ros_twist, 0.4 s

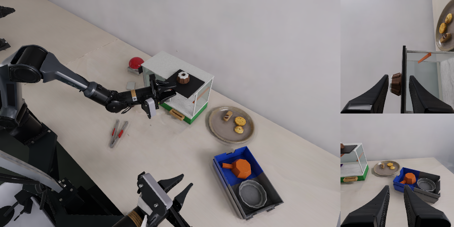R 184 -329 227, 96 -11 -25, -12 -99 -1, 23. L 439 -80 205, 83 -56 2, 2 -1 -100, 35. Camera 44 -403 698, 48 40 -78, 65 -76 0

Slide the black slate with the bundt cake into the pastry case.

right_twist: {linear: {x: 0.000, y: 0.000, z: 0.000}, angular: {x: 0.00, y: 0.00, z: 0.00}}
right_gripper: {position: 0.024}
left_twist: {linear: {x: 0.009, y: -0.011, z: 0.000}, angular: {x: 0.00, y: 0.00, z: 0.00}}
left_gripper: {position: 0.035}
